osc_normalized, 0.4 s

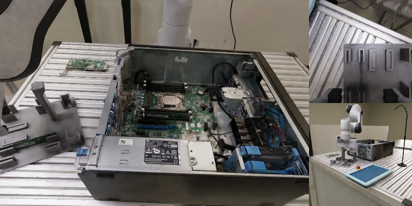R 632 -211 130, -1 0 -100, -69 -72 1, 49. Camera 750 189 478, -65 -22 -73, -38 93 5

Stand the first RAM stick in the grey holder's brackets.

done
